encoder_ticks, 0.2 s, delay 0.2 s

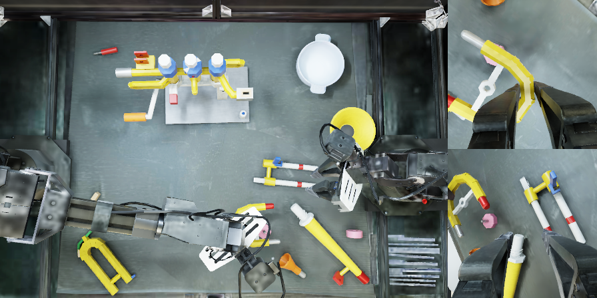R joints -7 -42 67 23 27 14, -17 -220 119, -11 63 -77, 76 -44 -47, 33. L joints -11 30 -13 -13 57 42, -144 -55 94, -24 -24 -94, -66 75 -2, 16. Camera 1 -5 857, 8 -2 -100, 0 -100 2
1967,1570,2814,2314,2351,2213,33,1920,2385,1903,1905,2695,2523,16

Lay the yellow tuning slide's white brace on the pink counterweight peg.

1962,1570,2819,2322,2378,2193,33,1906,2460,1789,1899,2740,2551,0
